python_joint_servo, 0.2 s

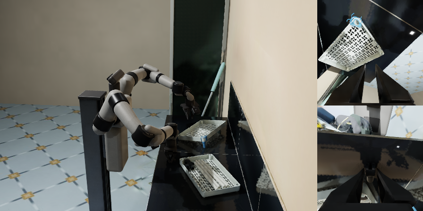R joints -60 38 -78 -120 -37 -20 -78, 334 15 21, 0 -1 -100, -11 99 -1, 31. L joints -69 76 -60 -129 -4 70 -80, 424 295 173, 3 13 -99, -89 -44 -8, 25. Torso joints 577. Base. Camera 497 -1553 925, -14 93 -34, 99 15 0
right.servo_j([-1.048, 0.659, -1.368, -2.090, -0.654, -0.357, -1.355])
right.gripper.move(0.031)
left.servo_j([-1.201, 1.324, -1.056, -2.250, -0.066, 1.222, -1.393])
left.gripper.move(0.025)
torso.move(0.577)
base.move(0.000, 0.000, 0.000)

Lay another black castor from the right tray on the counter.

right.servo_j([-1.072, 0.668, -1.353, -2.114, -0.604, -0.357, -1.372])
right.gripper.move(0.032)
